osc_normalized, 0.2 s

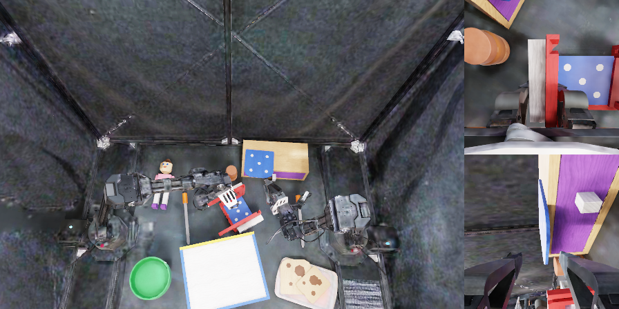R 192 -153 111, 92 38 -9, -10 0 -99, 40. L 165 -1 55, 9 -13 -99, -86 -51 -1, 29. Camera -231 -23 1260, 43 1 -90, 2 -100 0

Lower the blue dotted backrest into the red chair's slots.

[0.006, 0.000, -0.001, 0.000, 0.000, 0.000, -0.27, 0.000, 0.000, 0.000, 0.000, 0.000, 0.000, 1.00]
